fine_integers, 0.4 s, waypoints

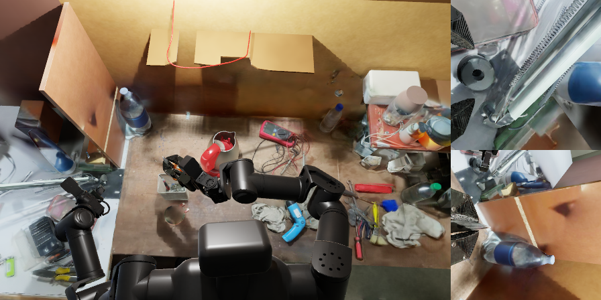R 415 201 342, 56 69 -46, 77 -64 -2, 13. L 366 568 63, 35 35 -87, 71 -70 0, 68. Camera 39 19 1462, 34 -2 -94, -4 -100 1
41520,20146,34156,-21431,-9841,-12807,1278,36597,56844,6329,-26366,-11034,-7065,6795

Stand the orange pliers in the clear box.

40490,22345,33727,-20727,-9516,-13545,0,36605,56820,6324,-26372,-11043,-7067,6795
